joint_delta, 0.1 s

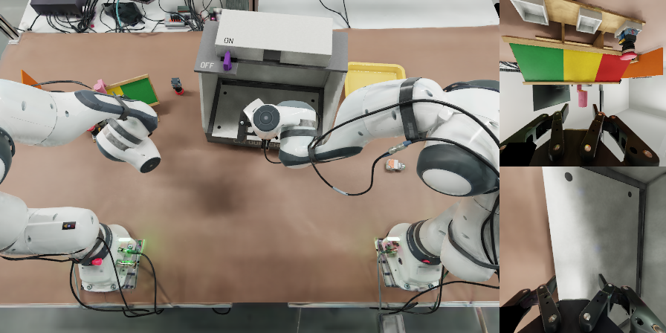R joints 54 24 0 -117 -39 147 5, 407 -44 92, 37 -7 -93, 92 -14 38, 83. L joints 2 0 -30 -160 111 107 17, 478 532 208, 79 59 -18, -59 80 1, 53. Camera -88 16 1042, 35 1 -94, 0 -100 -1

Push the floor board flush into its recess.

R458492542522589478400481
